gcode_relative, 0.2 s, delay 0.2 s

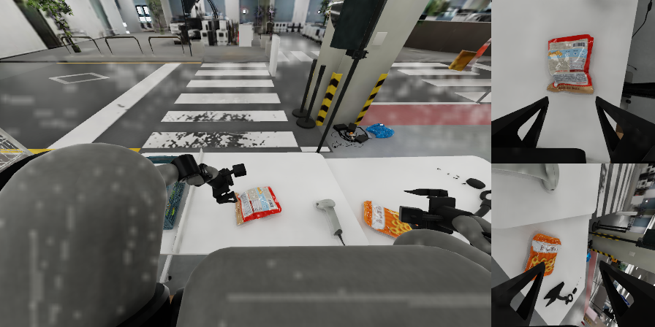R 327 -481 212, 74 -1 -67, 67 -2 74, 89. L 425 107 156, 11 -49 -86, -98 -21 -1, 79. Base. Camera 65 60 674, 71 -1 -71, -1 -100 0

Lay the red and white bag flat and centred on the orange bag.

T1 G91 G1 X9.3 Y20.1 Z1.6 A0.4 B-0.4 C6.2 S89.9
T2 G91 G1 X0.0 Y0.0 Z0.0 A0.0 B0.0 C0.0 S80.0
